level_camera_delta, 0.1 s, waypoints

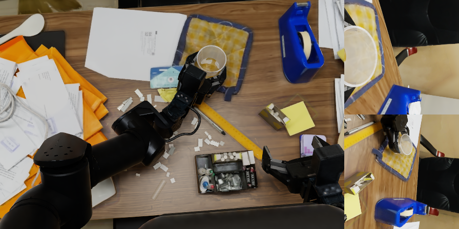R 258 752 102, -16 58 80, 98 0 19, 107. L 105 866 332, 50 30 81, 85 0 -53, 74. Camera 911, 0 98 21, 100 0 0

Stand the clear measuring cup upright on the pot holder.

L500500499500500500501
